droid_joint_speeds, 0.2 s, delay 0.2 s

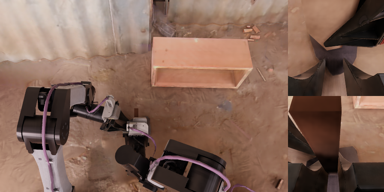R joints 63 114 30 63 61 19, 285 24 39, 98 2 -18, 2 -100 -1, 13. L joints -4 122 64 -52 71 113, 286 62 19, -17 -94 -30, -98 18 -1, 31. Camera -1 6 864, 43 -1 -90, 0 -100 1

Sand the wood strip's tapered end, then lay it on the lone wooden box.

[-0.12, 0.05, 0.07, 0.04, -0.12, -0.07, 1.00, 0.00, -0.01, -0.01, 0.01, 0.00, 0.00, 0.64]
